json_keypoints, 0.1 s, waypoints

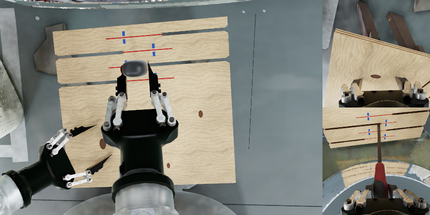R 512 -60 426, 71 13 -69, -3 99 16, 29. L 364 63 222, 26 -60 -76, 92 40 0, 66. Camera 529 -159 954, -13 13 -98, -4 -99 -12
{"right": {"points": [427.0, -75.2, 509.5, 512.6, -84.1, 422.4, 511.4, -35.3, 430.2]}, "left": {"points": [333.0, 134.3, 312.7, 403.8, 79.8, 221.7, 324.6, 45.7, 221.3]}}

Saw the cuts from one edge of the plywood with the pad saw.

{"right": {"points": [428.6, -66.5, 450.4, 512.9, -59.6, 364.7, 512.0, -39.8, 367.8]}, "left": {"points": [326.9, 141.5, 301.5, 395.7, 89.9, 207.6, 317.6, 56.2, 207.5]}}
